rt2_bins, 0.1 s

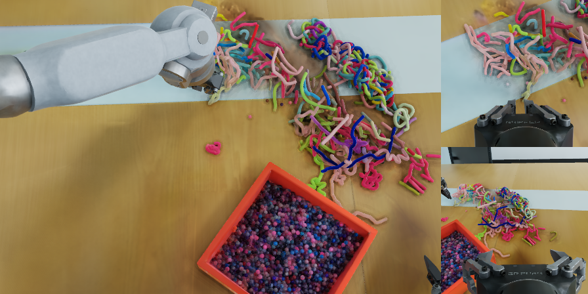R 293 -342 169, 77 22 -60, 26 -97 -2, 102. L 594 94 56, 23 -7 -97, -25 -97 1, 15. Camera 114 15 1009, 35 3 -94, 10 -100 0

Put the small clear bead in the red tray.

0 128 128 128 128 128 128 0 130 130 127 129 128 128 215
